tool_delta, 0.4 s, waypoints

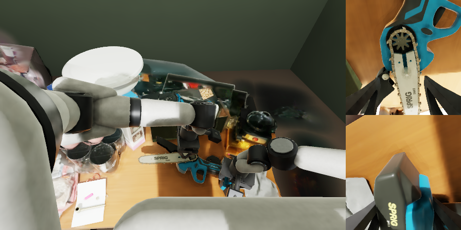R 208 602 253, 0 100 0, -92 0 38, 56. L 41 535 345, -12 99 -1, 3 -1 -100, 55. Base. Camera 655, 0 72 70, 100 0 0

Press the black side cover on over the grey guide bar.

R500500500500500500491 L631484501495508521501
